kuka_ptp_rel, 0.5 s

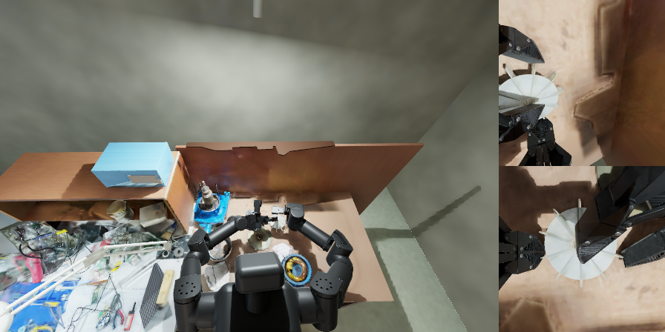R joints -52 -40 66 -90 22 55 74, 518 -252 28, 10 -3 -99, 98 -17 10, 0. L joints -55 13 -75 -69 100 27 23, 537 -143 43, 41 -61 -68, -33 -79 51, 69. Camera -69 24 1301, 65 -1 -76, -2 -100 0

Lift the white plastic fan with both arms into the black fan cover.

R: PTP_REL {A1 -2.92, A2 -1.25, A3 1.09, A4 -6.30, A5 2.01, A6 5.19, A7 5.47}
L: PTP_REL {A1 -0.80, A2 4.70, A3 2.55, A4 -8.75, A5 4.00, A6 2.15, A7 5.80}
L: GRIP(66.2)
